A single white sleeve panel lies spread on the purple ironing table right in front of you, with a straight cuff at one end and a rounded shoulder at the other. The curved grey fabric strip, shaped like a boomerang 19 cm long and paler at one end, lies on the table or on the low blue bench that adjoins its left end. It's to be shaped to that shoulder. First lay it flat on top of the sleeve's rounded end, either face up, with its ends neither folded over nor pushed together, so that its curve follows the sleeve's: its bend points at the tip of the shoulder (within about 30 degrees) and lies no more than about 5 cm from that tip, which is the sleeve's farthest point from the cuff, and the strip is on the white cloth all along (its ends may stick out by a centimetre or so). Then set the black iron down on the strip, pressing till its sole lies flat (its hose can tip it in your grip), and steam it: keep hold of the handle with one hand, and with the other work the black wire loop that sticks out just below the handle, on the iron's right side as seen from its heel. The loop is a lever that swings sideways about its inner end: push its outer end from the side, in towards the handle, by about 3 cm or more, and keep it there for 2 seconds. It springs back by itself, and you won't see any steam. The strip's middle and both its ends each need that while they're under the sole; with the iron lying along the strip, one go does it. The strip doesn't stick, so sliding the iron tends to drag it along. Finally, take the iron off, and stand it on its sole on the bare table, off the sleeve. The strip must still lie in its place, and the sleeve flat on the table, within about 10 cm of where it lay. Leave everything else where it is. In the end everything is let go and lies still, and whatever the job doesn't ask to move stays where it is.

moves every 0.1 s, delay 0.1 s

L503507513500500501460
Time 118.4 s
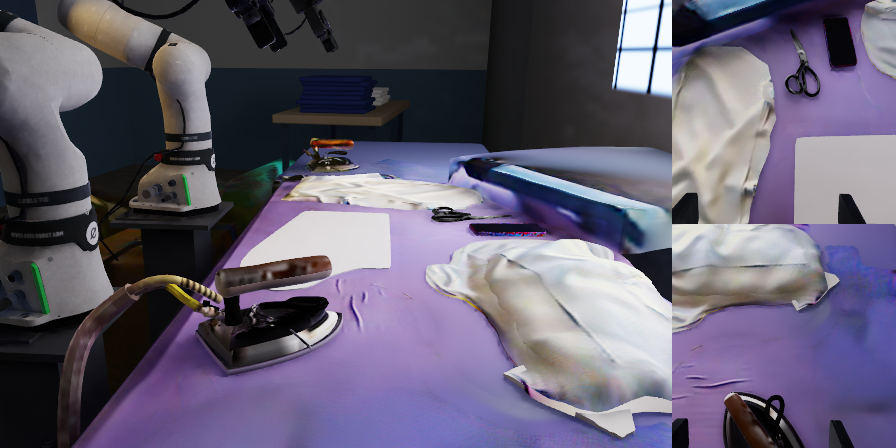C517 R482506428548587493492496400089e333458458 L500505610548588497489502401089e348456603

L505515526500500503460
L508519534500499503460
L506511521500500502460
L505509520501500502463
L505513526500500502473
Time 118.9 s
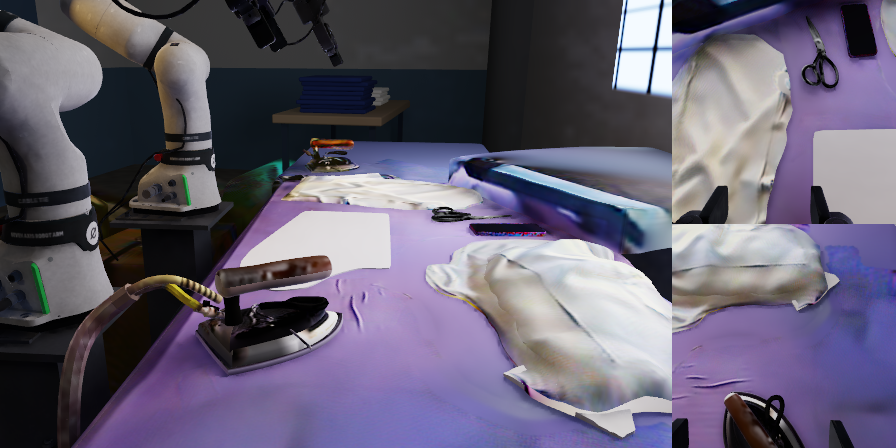C517 R482506428548587493492496400089e333458458 L502511621544590497489502401052e354451603

L507518534500499503483
L506512522500500502493
L505510520501500502500
L505513525500500502500
L507519534500499503500
